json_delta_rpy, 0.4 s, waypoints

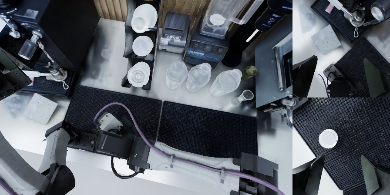R 42 84 91, 26 47 -84, 87 -49 0, 68. L 118 430 299, 51 52 -69, 71 -70 0, 86. Camera 17 -15 740, 31 7 -95, 21 -98 0

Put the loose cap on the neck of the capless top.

{"right": {"position": {"x": -12.7, "y": 20.2, "z": -6.6}, "rotation": {"roll": 1.1, "pitch": -1.0, "yaw": 0.1}}, "left": {"position": {"x": 0.1, "y": 0.1, "z": -0.1}, "rotation": {"roll": 0.1, "pitch": 0.0, "yaw": 0.0}, "grip": 1.00}}
